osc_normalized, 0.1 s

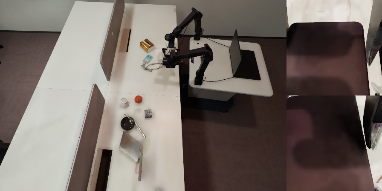R 301 135 128, -5 80 -60, 100 5 -2, 86. L 294 190 145, 4 -72 -70, -100 -7 1, 87. Camera 421 1155 1258, 6 -45 -89, -99 -14 0

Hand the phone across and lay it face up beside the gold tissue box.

[0.001, -0.003, 0.003, 0.000, 0.000, 0.000, -0.05, 0.005, 0.002, 0.000, 0.000, 0.000, 0.000, -1.00]
